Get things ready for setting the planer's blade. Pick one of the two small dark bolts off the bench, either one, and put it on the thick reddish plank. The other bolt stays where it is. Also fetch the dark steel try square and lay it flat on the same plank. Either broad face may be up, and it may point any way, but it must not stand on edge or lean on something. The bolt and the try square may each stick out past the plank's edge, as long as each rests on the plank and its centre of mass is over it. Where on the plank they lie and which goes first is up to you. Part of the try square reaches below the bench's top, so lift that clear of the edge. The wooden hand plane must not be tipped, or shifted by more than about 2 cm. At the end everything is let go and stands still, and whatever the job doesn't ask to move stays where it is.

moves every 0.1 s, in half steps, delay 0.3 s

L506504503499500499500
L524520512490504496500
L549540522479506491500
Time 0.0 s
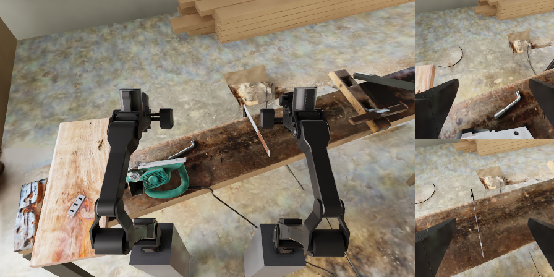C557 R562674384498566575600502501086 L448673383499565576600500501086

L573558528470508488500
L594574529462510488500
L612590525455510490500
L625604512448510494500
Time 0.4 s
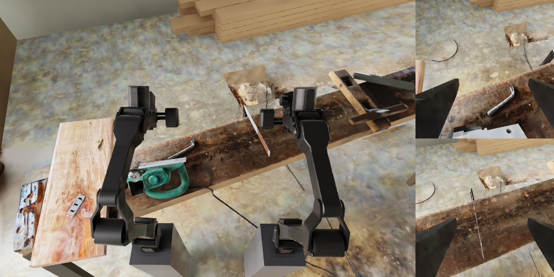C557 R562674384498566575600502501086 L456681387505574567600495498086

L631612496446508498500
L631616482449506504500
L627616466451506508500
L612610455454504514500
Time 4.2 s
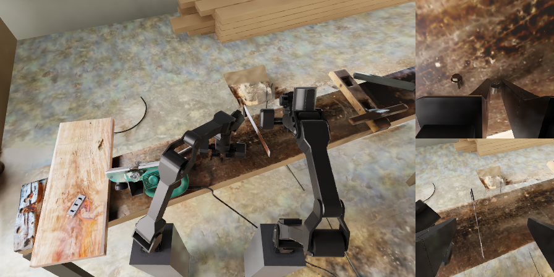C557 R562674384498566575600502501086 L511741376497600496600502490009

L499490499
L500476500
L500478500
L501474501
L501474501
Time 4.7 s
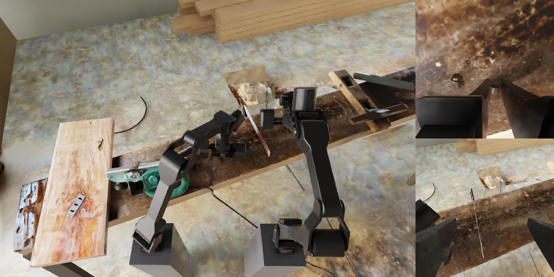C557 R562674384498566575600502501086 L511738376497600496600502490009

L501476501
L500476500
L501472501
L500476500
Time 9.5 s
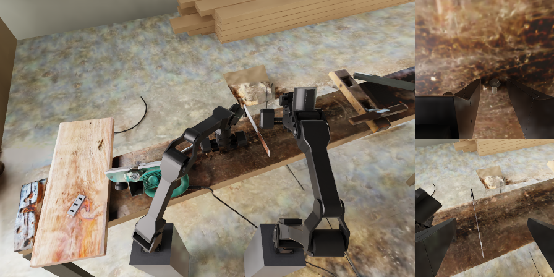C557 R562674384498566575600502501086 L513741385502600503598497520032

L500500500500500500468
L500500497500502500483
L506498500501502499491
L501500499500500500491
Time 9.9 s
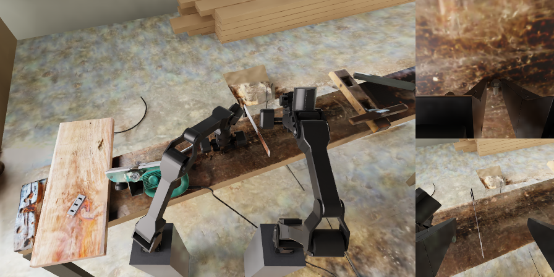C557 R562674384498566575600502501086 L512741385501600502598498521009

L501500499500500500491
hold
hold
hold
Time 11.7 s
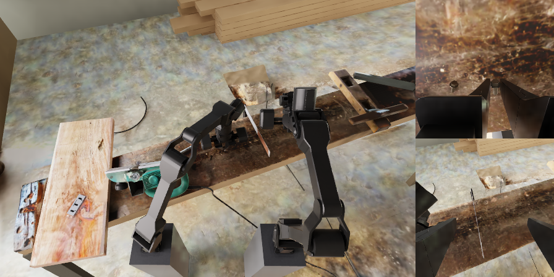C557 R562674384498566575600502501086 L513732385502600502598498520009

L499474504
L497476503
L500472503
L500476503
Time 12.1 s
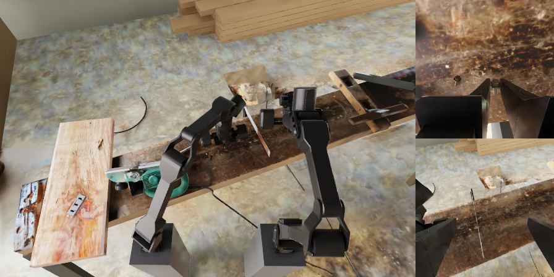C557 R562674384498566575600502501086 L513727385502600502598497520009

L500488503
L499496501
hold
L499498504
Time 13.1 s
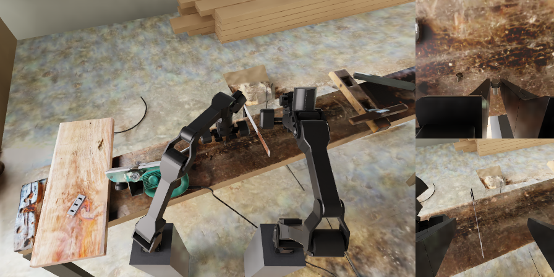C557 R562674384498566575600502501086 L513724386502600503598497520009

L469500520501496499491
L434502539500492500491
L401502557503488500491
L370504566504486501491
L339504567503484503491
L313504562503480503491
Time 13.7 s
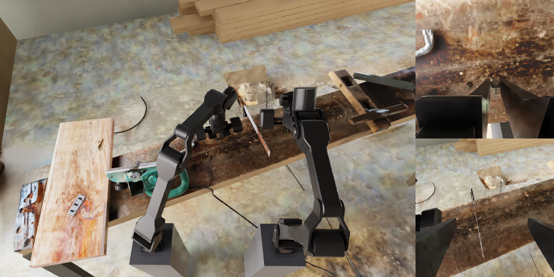C557 R562674384498566575600502501086 L499724394503600504596497526009

L292506546503478503491
L278506528504478504491
L270506506504478504491
L269506483504478504491
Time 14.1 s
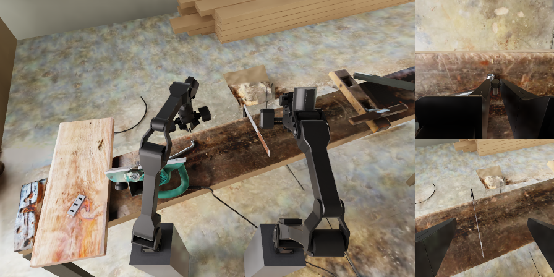C557 R562674384498566575600502501086 L466725404501600506593497538009

L277506460503478506491
L289506439503478506491
L312504427503480506491
L334506418500482506491
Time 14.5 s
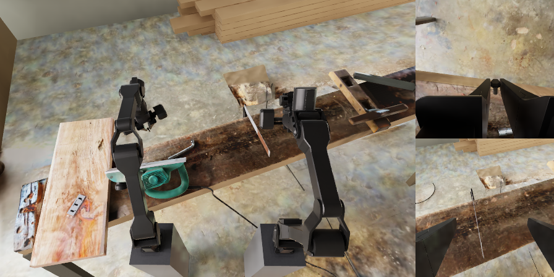C557 R562674384498566575600502501086 L420726402498600509585497552009

L363502421499484504491
L393504427500488503491
L424502443500492503491
L458502465
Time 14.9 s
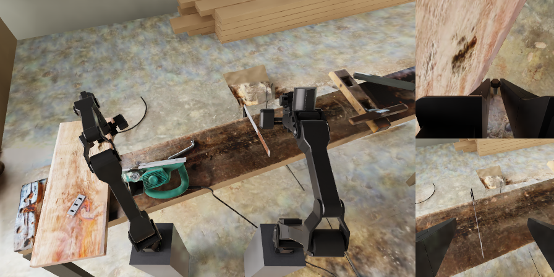C557 R562674384498566575600502501086 L387727386494599510578499563009

L486500486
hold
hold
hold
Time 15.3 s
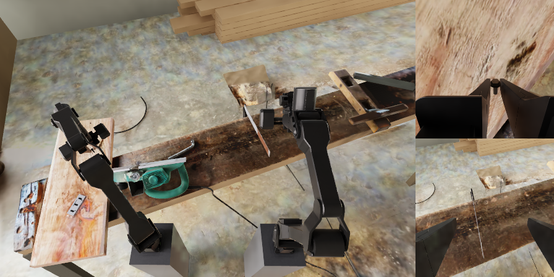C557 R562674384498566575600502501086 L376727378492599509576500565009

hold
R499502504
R495510520496498499500
R490520543490496499500
R484532563487492499500
R480546578486490497500
R475562590483490497500
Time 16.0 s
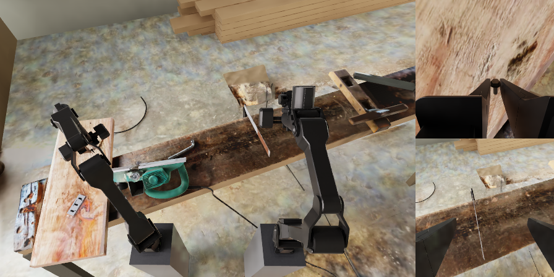C557 R561676388497568573600501503086 L376727378493599509576500565009

R469576595480488498500
R466590593479488496500
R464602590479488496500
R463610581480488498500
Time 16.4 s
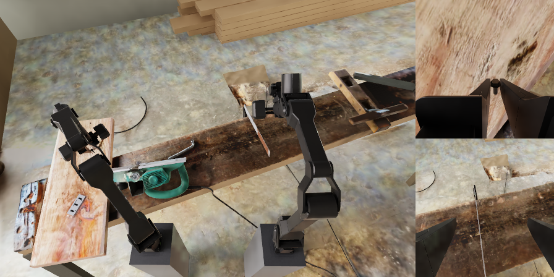C557 R556688404493577564600501510086 L376727378493599509576500565009

R465612571483488497500
R467606557483490497500
R471592544486492497500
R479570530490494499500
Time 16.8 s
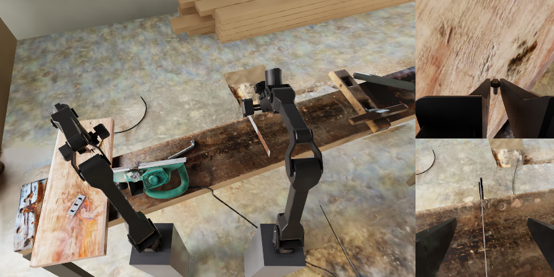C557 R549713422490586550598501519086 L376727378493599509576500565009

R489544517494496500500
R496516507
hold
hold
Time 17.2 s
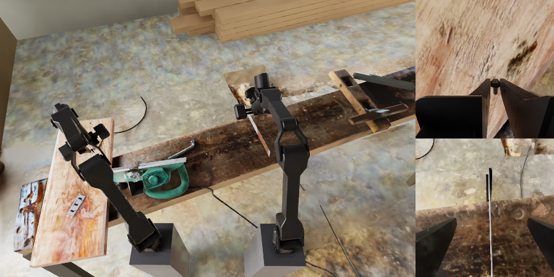C557 R545726426488589544597502523086 L376727378493599509576500565009

hold
hold
R499510507500500500460 L497500509
R497520514500498500460 L496500513
R497522517501498499460 L496500516
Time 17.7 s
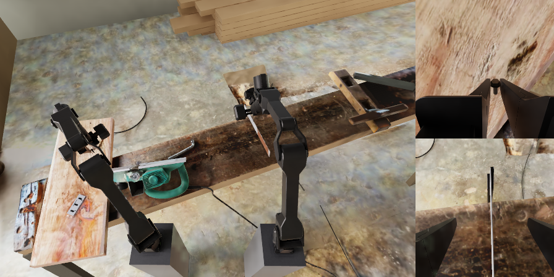C557 R545727427488589544597502523079 L376727379492599509576500565009

R497522514500498500479 L496502513
R496516513 L495500511
R497512511 L496500510
R497512509 L497504506
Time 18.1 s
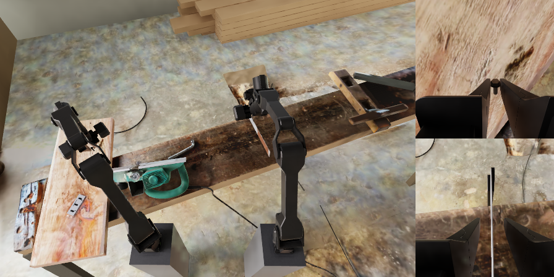C557 R544731429488589544597502524030 L375727381492599510576499565009

R497512509 L499510501
R497512509 L500512500
R497510509 L501512499
R499510507 L501510499
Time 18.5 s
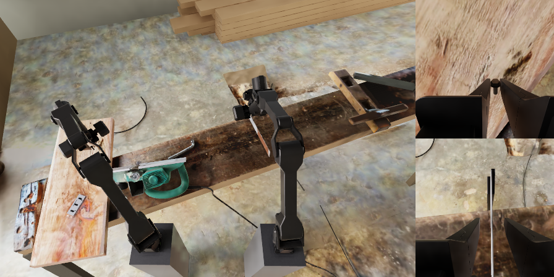C557 R544733431488589544597502524029 L375728382493599510576499565009

R496510507 L500510500
R497506506 L500506500
R497506506 L500508500
R497506506 L500508500
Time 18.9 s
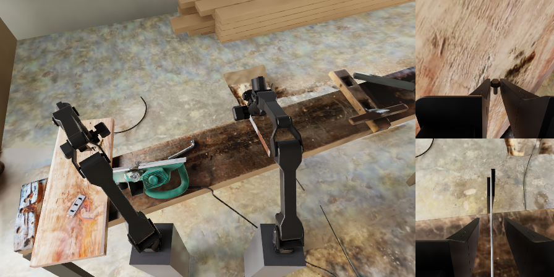C557 R544735432488589544597502524029 L375730382493599510576499565009

R499510504 L501506501
R499508504 L501510499
R497508506 L499508499
R497506506 L500508500
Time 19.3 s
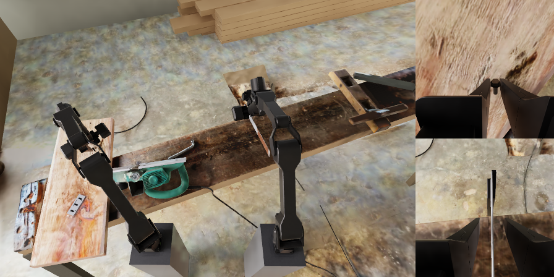C557 R543737433488589544597502524029 L375731382493599510576499565009

R497506506 L500506500
R499508504 L501508501
R499508504 L500508500
R497506503 L501506501
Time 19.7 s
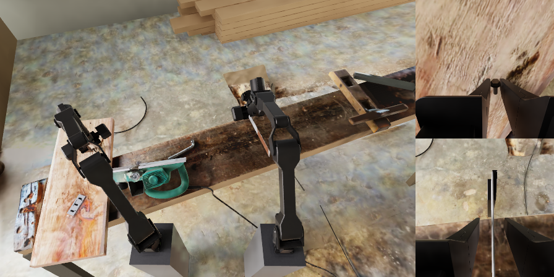C557 R543738435488589544597502524029 L375732382493599510576499565009

R499502501
hold
hold
hold
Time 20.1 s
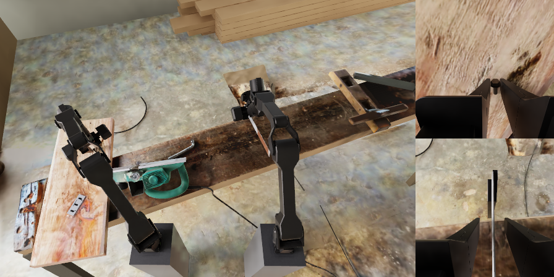C557 R543739435488589544597502524029 L375733382493599510576499565009

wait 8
R500500500500500500471 L500498500500498500521
R500502500500500500471 L500500500500498500521
R500500500500500500485 L500500500500500500519
hold
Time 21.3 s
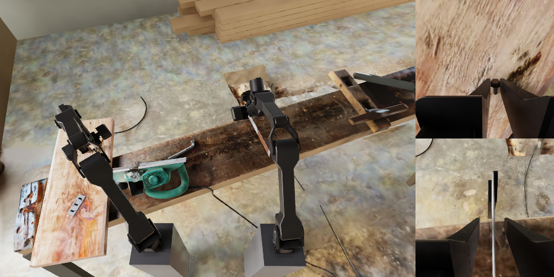C557 R543739435488589544597502524015 L375733382492599510576500565011

hold
hold
R500490500501500499499 L500492497
R500476500503500500499 L499482499
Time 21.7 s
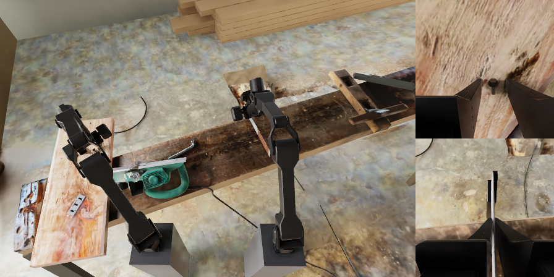C557 R543739435488589544597502524001 L376733382493599510576499566030

R501472501504500501499 L499478501
R500468503507500501499 L500474503
R503468503507502501499 L500472503
R499470501 L500474503
R500470503506500503499 L500474503501500501530
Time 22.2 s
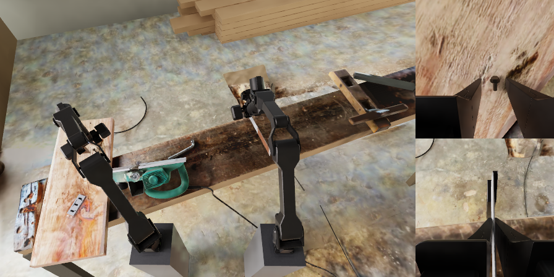C557 R543735435487588545597501524001 L375730382493599509575499566030

R499468504507500501499 L501476501501500501530
R499468504507500501499 L501476501501500501517
R500470506 L500476503
R497466509506500503499 L500472503
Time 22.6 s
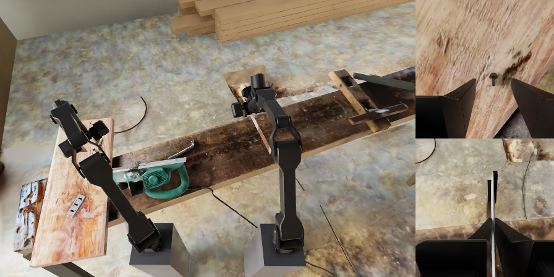C557 R543730436487587548597501524001 L375726382493599509575500566063

R499468507507500501499 L501476501
R499470507507500501499 L501476501
R499468507507500501499 L499474501
R499468507 L500472503
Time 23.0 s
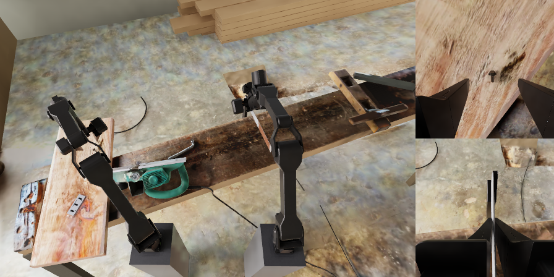C557 R542725437486585551597501524001 L375721382492599509575500566060

R499466507504500501499 L501476501
R499466507506500503499 L501474504
R499470507506500503499 L500476503
R500470503506500503499 L501476501
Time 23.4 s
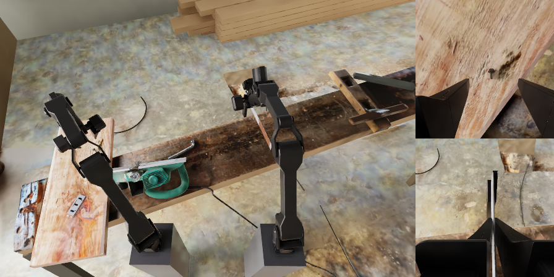C557 R542719438486583554597501524001 L375717382492599509575500566060

R499464501507500501499 L501474501
R499470501507500501499 L500476503
R500480503 L500484503
R499492501 L501494501
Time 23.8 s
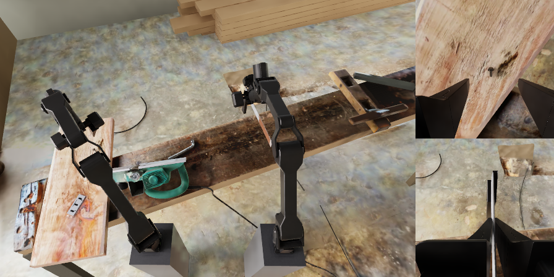C557 R542714439485581556597501524001 L375713383492599509575500566060

R500496500
R500496500
R501494501
R499494501
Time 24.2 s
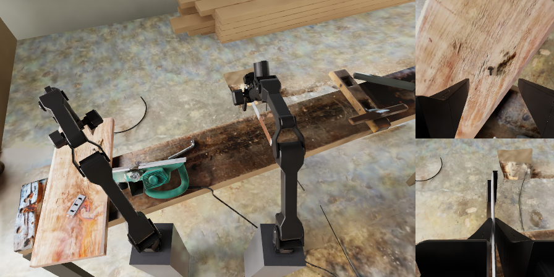C557 R542712439485580558597501524001 L375711383493599509575500566060

R499494501
hold
hold
hold
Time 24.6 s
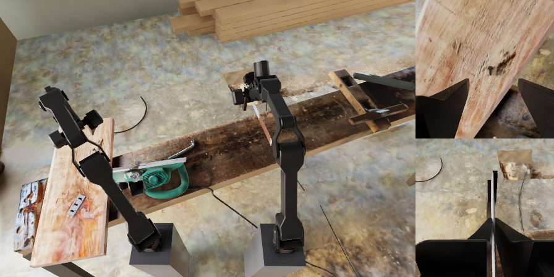C557 R542712439485580558597501524001 L375711383492599509575500566060

R494492492497496500499
R480468469494486500499
R461438437493474502499
R443414406492464503499
R437400381490458504499
R441394363489456506499
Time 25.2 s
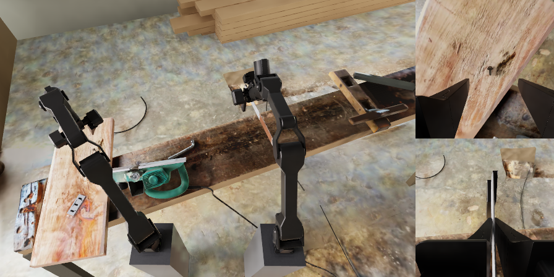C557 R538706434480582554595503531001 L375711383492599509575500566060

R449400357489456506499
R458414365490462507499
R470434390494470506499
R483460431496482504499
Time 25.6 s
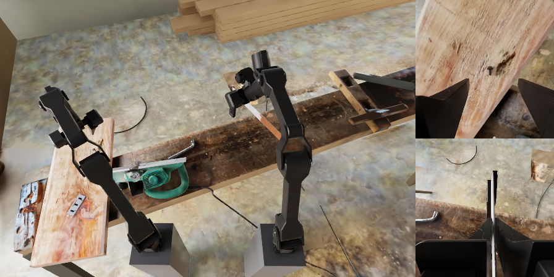C557 R526684408462584539581511557001 L375711383492599509576500566060

R494484472499492501499
R498498493
hold
hold
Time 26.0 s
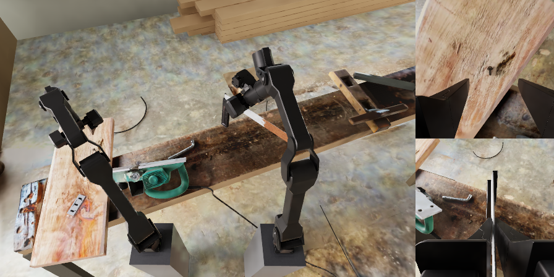C557 R522674393454583531572515568001 L375711383492599509576500566060

hold
L501500504
L506502511503504500500
L516500527509506503500
L528500538510510504500
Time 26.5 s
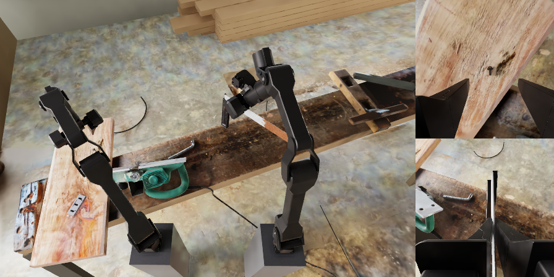C557 R522675393454583531572515568001 L375711383492599510576500566060

L539498552514514505500
L551498560517518505500
L561496567521520504500
L572496569524522504500
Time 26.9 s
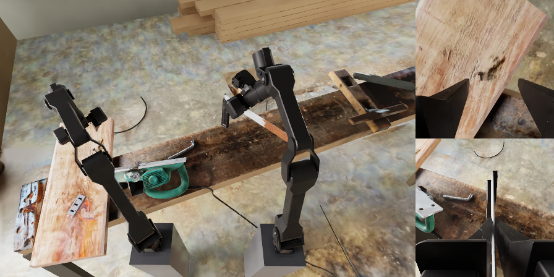C557 R522675393454583531572515568001 L379711390490598517579498561060

L583492572526524505500
L596490573528526505500
L610488570530528504500
L621484564533532504500
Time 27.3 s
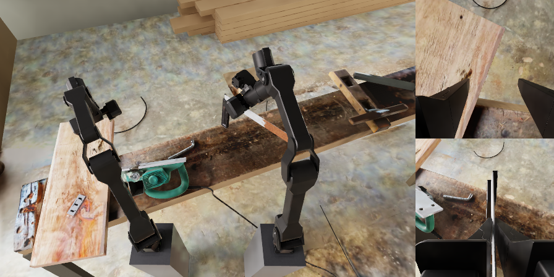C557 R522675393454583531572515568001 L396710406491593536589491545060

L631482557534534502500
L639480545535536501500
L646478533535536498500
L649478518534536497500
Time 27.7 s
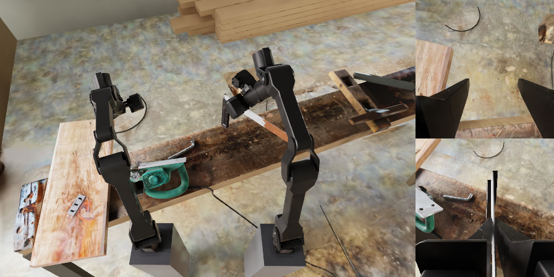C557 R522675393454583531572515568001 L416707417498583555596486525060

L653474506534536497500
L650472491535538495500
L647474475534538494500
L642474462532536492500
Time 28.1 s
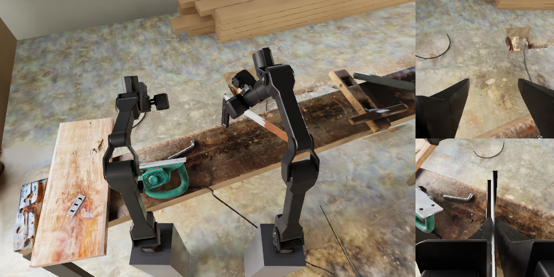C557 R522675393454583531572515568001 L450702422518565574598482492060

L633472451532534492500
L622474442530534492500
L612474436528534491500
L599476432525532491500
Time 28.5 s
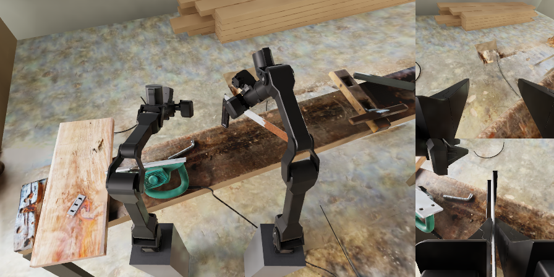C557 R522675393454583531572515568001 L475697417537548579593482467060

L588480429522528491500
L574484432520526491500
L562486435517522491500
L548488444514518494500
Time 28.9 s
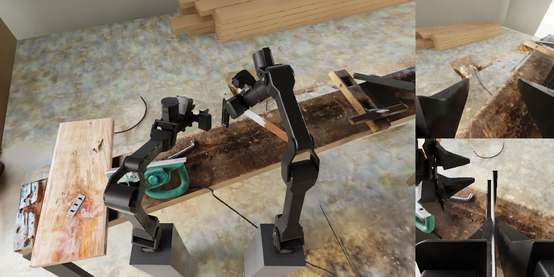C557 R522675393454583531572515568001 L497691402559529575581485443060

L537490453513516496500
L525494466508512497500
L514496480506506497500
L505500491
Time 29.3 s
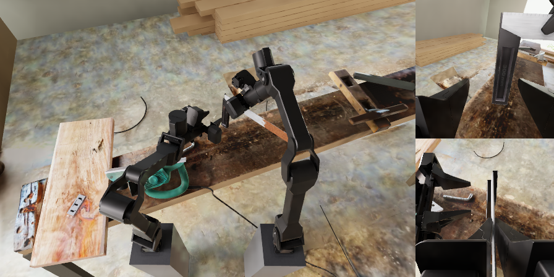C557 R522675393454583531572515568001 L506689393568519570573487433060

hold
hold
hold
hold
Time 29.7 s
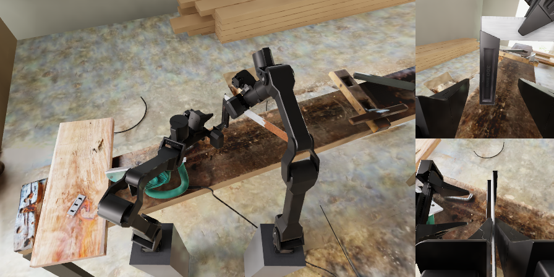C557 R522675393454583531572515568001 L508688390571516569571488430060

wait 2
L504502510501500501488
L510506515500500503488
L512506517503500503500
L512506514
L510504513503502503500
L507504513
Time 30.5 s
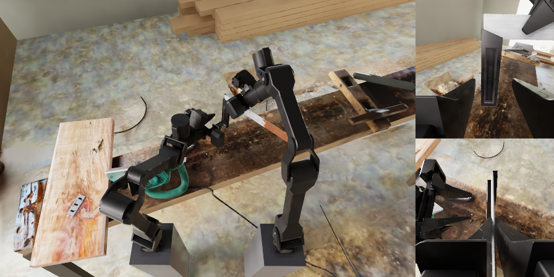C557 R522675393454583531572515568001 L509689392570517569571489430049

L507504510
L507504510
L509502508
L509500508
